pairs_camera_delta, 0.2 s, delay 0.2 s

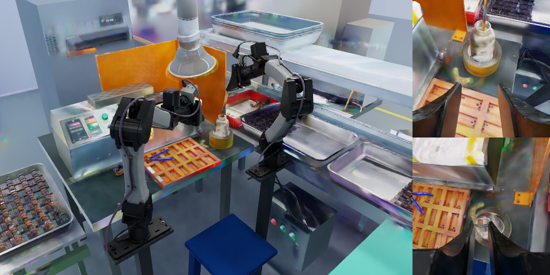R 104 -220 1425, -75 16 64, 63 -13 77, 15. L -34 -87 1324, 57 -24 78, 81 29 -50, 44. Camera 828, 0 -85 -52

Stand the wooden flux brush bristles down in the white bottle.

R: position x=-18 y=+26 z=-4 rotation rx=+10.4 ry=+5.8 rz=-7.1 grip=-15 | L: position x=+0 y=+0 z=+0 grip=+1
